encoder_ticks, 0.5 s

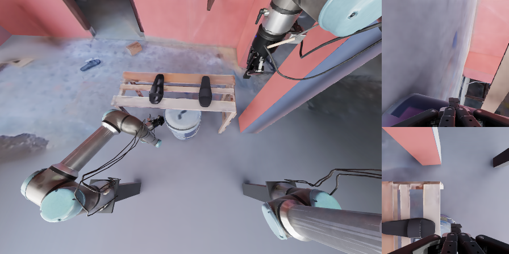R joints 107 -83 74 -82 -90 -69, 482 -217 810, 0 1 -100, -100 6 0, 0. L joints 68 15 74 -249 -115 86, 643 258 113, 63 -72 -29, 35 -8 94, 0. Camera 104 4 1178, 38 1 -92, 1 -100 -1
3263,1108,2894,1114,1025,1257,0,2816,2214,2885,-786,744,3028,0

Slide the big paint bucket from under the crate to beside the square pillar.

3263,1108,2894,1114,1025,1257,0,2841,2230,2782,-641,644,3087,0
